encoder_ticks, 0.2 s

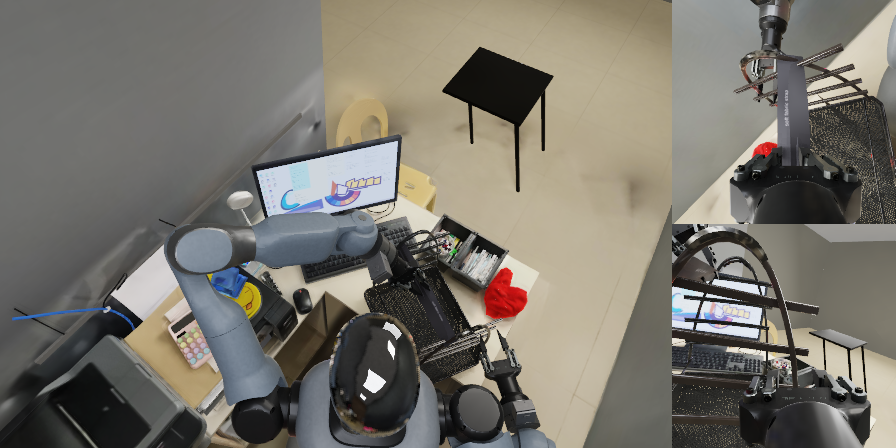R joints -153 74 72 139 35 26 -14, 238 -348 272, 97 12 -21, 17 -97 20, 44. L joints 103 69 -85 -109 -50 -19 33, 316 -163 371, -14 -65 -75, -30 74 -60, 22. Camera -118 44 1400, 52 3 -85, 5 -100 -1
302,2887,2872,3631,2442,2348,1886,44,3222,2835,1077,804,1479,1835,2418,22

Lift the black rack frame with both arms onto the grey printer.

292,2904,2875,3629,2445,2365,1865,44,3222,2835,1077,804,1479,1835,2418,0
